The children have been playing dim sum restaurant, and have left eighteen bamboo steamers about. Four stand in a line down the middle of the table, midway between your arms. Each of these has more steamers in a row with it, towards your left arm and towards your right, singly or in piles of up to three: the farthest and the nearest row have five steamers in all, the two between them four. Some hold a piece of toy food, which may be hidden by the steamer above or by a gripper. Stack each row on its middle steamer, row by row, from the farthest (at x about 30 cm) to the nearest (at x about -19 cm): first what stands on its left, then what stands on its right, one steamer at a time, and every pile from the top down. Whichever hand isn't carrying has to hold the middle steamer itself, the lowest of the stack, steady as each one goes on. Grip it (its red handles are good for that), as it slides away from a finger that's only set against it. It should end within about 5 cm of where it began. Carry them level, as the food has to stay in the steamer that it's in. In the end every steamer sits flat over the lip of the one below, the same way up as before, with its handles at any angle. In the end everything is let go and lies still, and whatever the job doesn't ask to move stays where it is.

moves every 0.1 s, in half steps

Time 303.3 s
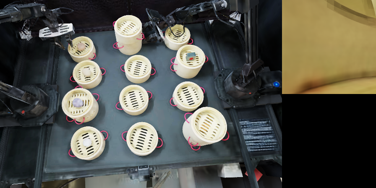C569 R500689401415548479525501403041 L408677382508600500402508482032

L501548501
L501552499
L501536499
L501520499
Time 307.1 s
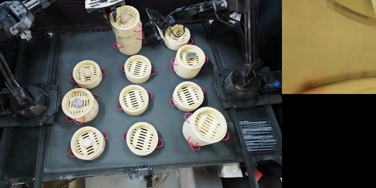C569 R500689401415548479525501403041 L468647391512599502402512483012

L501490501
L501488501
L500490503
L501486501
L500490503
L500490503
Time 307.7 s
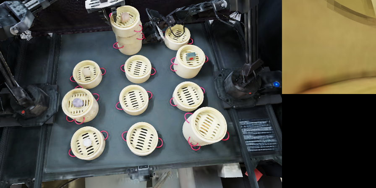C569 R500689401415548479525501403041 L468647392512599502402512482012

L500490503
L501490501
L501490501
L503490500
L501490501
L501492499
L501494499
hold
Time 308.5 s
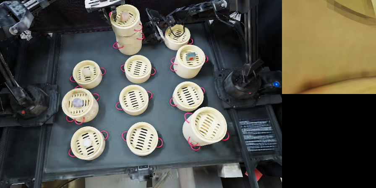C569 R500689401415548479525501403041 L468646392512599503402512482012

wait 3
L499502504
L497504506
L499510504
L500514503
L501516504497500503490
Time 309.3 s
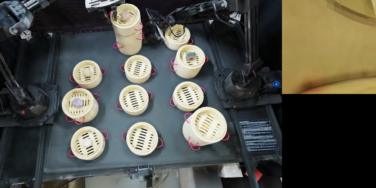C569 R500689401415548479525501403041 L469646392513599504403514482012

L500520503496502504490
L501522504494500506490
L503530506493500507490
L506528506491500508490
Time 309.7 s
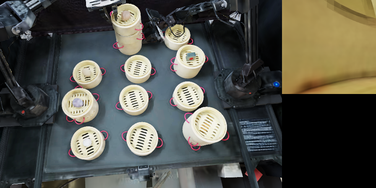C569 R500689401415548479525501403041 L469646393512599502402512482012

L506526506491500511490
L503526506491500511490
L501526504491500511490
L500524503493500507490
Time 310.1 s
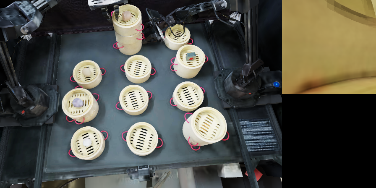C569 R500689401415548479525501403041 L470647394508600499402508482012

L500524500494500506490
L500522500
L500520500
L500520500
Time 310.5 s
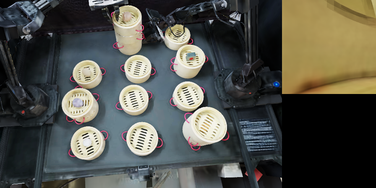C569 R500689401415548479525501403041 L470648394507600498402507482012

L500514500
L499508501
L500506500
L500504500
hold
hold
hold
L499504499
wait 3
L500502500500500500521
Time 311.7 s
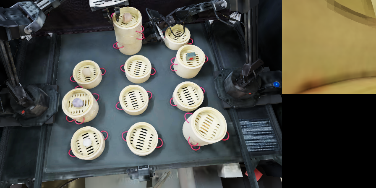C569 R500689401415548479525501403041 L470649394506600498402506482014

L500500500500500500521
L499500499500500500516
hold
hold
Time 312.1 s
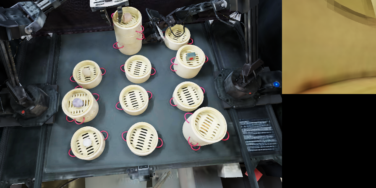C569 R500689401415548479525501403041 L470650394506600498402506482032

hold
L499496499
L500496500
hold
hold
L500496500
L497496500
L500496500
L500494500
L501494499
L500494500
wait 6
R503500500499500499514 L500486500500500500506
R503498500500500500510 L501474501500500500506
R510492502500500500508 L500456500
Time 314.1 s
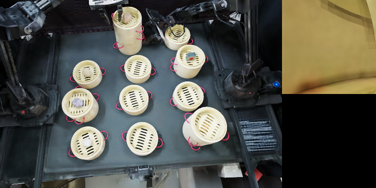C569 R500689400415548478525500403050 L470646394506600498402506482037

R520484506 L500444500
R535456511490522501500 L494456500508504503500
R548434509479546501500 L487472501517508506500
R562428518476572501500 L480486500530516510500
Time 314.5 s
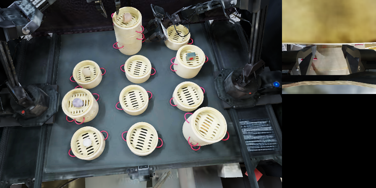C569 R505682399412547488509492401050 L468638395505600505401505485037

R573434527479588498500 L476492495539524512500
R587448533483596491500 L472508497549536516500
R597458531487598487500 L468520498553544518500
R603472523489592480500 L465530498556556521500
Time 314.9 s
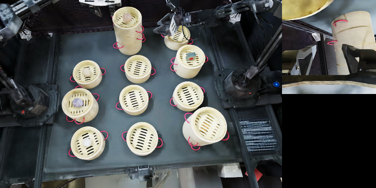C569 R520671404421551534453485413050 L462638393501594533400499508037

R609482517488584476500 L466538499559564524500
R614494515494564459500 L469548499556574524500
R617504512498548446500 L472556497555578525500
R614514509490544446500 L476568495546578522500
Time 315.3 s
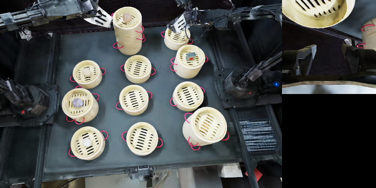C569 R536668406449565557424497435050 L457644393510580559411481540037

R612522503477550453500 L482576493541580522500
R598528500458558471500 L487584493528574515500
R583530500449562485500 L487590496517566509500
R566534500448558498500 L492594497503552494500
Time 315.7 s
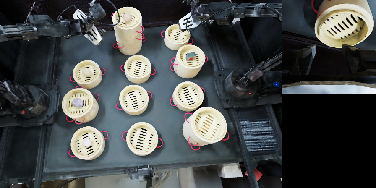C569 R555672404484586549406502466050 L454656391537567564441464572037

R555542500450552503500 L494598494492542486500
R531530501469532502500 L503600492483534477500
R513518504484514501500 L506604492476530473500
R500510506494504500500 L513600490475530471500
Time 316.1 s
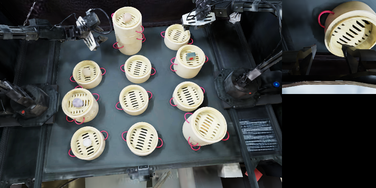C569 R560675403489593536402495483050 L456668391561562549454477586037

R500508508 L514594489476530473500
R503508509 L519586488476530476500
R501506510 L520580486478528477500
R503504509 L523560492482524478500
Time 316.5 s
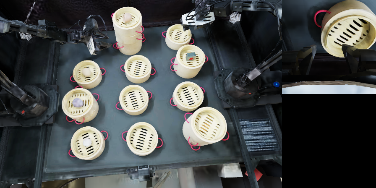C569 R560675403490593535401495484050 L459678390576556532466492594037

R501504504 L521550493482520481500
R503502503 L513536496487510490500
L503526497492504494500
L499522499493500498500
